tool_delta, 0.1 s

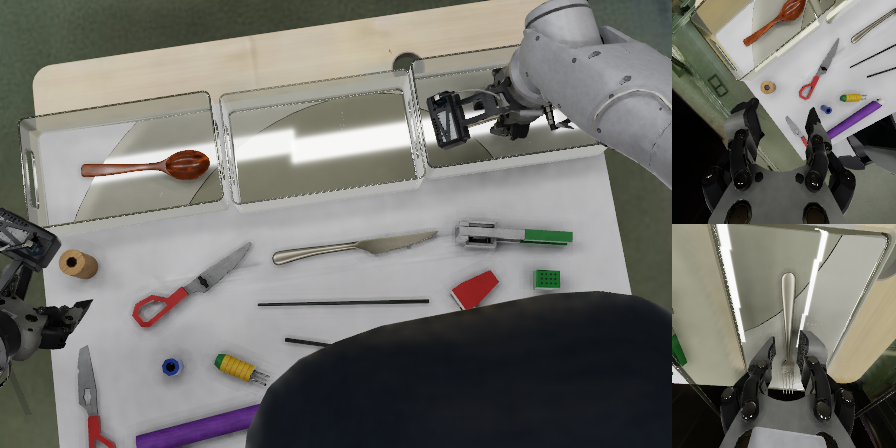R 221 1097 326, -15 99 -3, -24 0 97, 30. L -318 925 66, 21 88 43, 90 0 -44, 60. Camera 1117, 0 99 16, 100 0 0

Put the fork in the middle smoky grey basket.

R497501502500499498470 L500500500500500500501
